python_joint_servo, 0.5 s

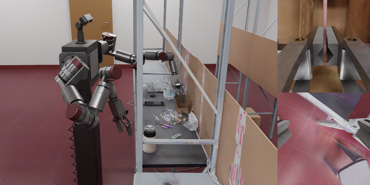R joints 135 -27 -88 -123 84 130 12, 313 -471 136, 30 -1 -95, 63 -75 21, 82. L joints 12 85 -43 -32 -58 74 49, 627 204 74, 26 -31 -92, -96 -16 -22, 3. Camera 519 -1775 855, -10 93 -34, 99 11 0
right.servo_j([2.358, -0.473, -1.531, -2.151, 1.459, 2.273, 0.207])
right.gripper.move(0.082)
left.servo_j([0.214, 1.481, -0.746, -0.554, -1.007, 1.291, 0.853])
left.gripper.move(0.003)

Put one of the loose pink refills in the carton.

left.servo_j([0.222, 1.505, -0.742, -0.489, -1.012, 1.245, 0.897])
left.gripper.move(0.000)
